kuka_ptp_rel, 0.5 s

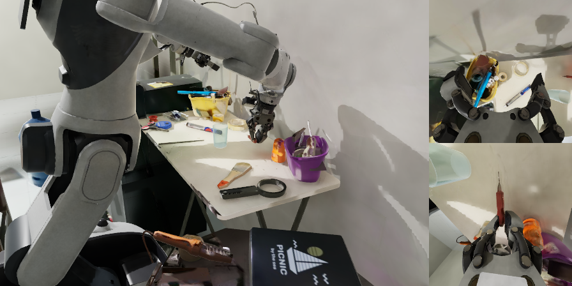R joints -16 -60 0 -69 -13 -29 69, 418 -135 59, -17 20 -97, 92 -33 -23, 11. L joints 89 -85 -93 -126 78 -6 -63, 459 240 237, 81 -12 -57, -14 -99 1, 121. Camera -223 -1046 536, 43 81 -41, 88 -47 0

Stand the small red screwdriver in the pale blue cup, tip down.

R: PTP_REL {A1 1.82, A2 -1.66, A3 0.46, A4 5.13, A5 14.58, A6 12.07, A7 8.61}
R: GRIP(0.0)
